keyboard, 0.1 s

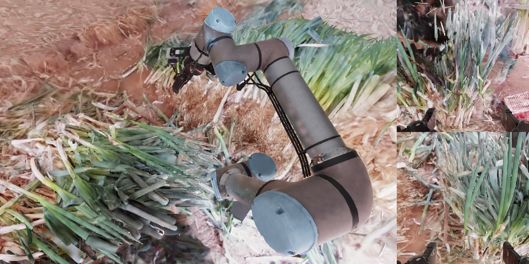R -64 527 624, -41 88 22, -51 -2 -86, 88. L -553 507 -253, -44 85 27, -52 0 -85, 88. Camera 1361, 0 80 60, 100 0 0

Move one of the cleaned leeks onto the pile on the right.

R> a24 f14 s7 k1 l2 x14
